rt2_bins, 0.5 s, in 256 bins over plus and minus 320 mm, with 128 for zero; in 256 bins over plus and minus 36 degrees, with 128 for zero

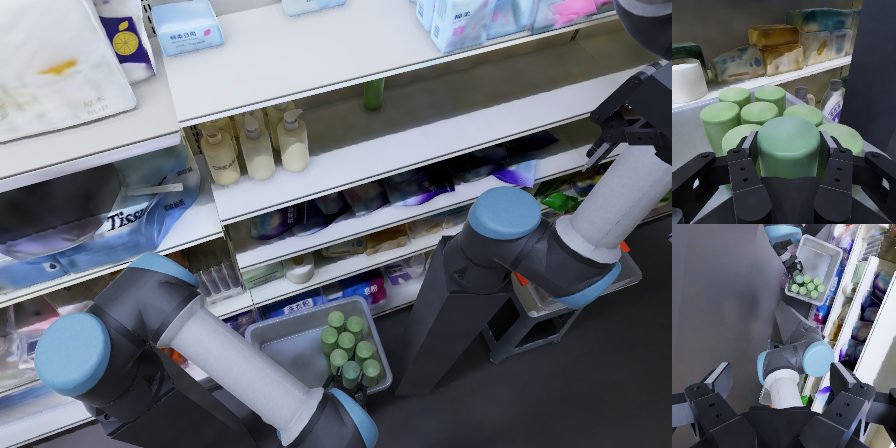R -196 -268 602, 10 -2 -99, 96 27 9, 85. L -31 -86 -473, 76 -57 -30, -60 -80 0, 51. Camera -327 66 939, 49 -17 -85, -34 -94 0

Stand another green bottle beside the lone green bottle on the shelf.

0 128 128 128 128 128 128 0 128 128 140 129 129 123 221
